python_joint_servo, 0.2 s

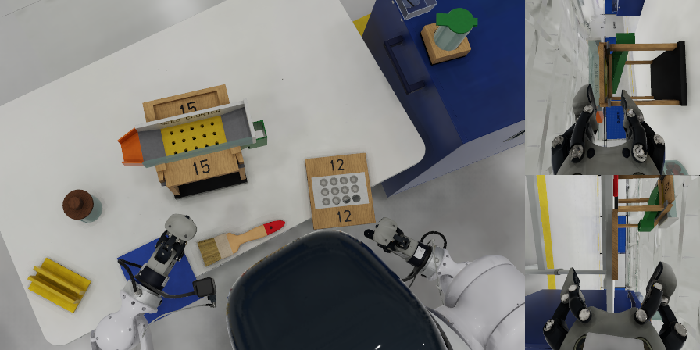R joints -112 -77 100 -63 -148 58 -58, 184 -262 5, 87 50 0, 0 0 100, 116. L joints 86 -63 -77 -99 156 9 46, 385 86 205, 48 -88 -1, 0 1 -100, 39. Camera 195 26 1299, 17 -11 -98, -52 -85 0
right.servo_j([-1.960, -1.345, 1.745, -1.106, -2.590, 1.004, -1.016])
right.gripper.move(0.116)
left.servo_j([1.495, -1.094, -1.352, -1.725, 2.724, 0.152, 0.796])
left.gripper.move(0.039)

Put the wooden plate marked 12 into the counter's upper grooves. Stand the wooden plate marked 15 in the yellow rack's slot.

left.servo_j([1.406, -1.098, -1.307, -1.680, 2.708, 0.123, 0.812])
left.gripper.move(0.040)
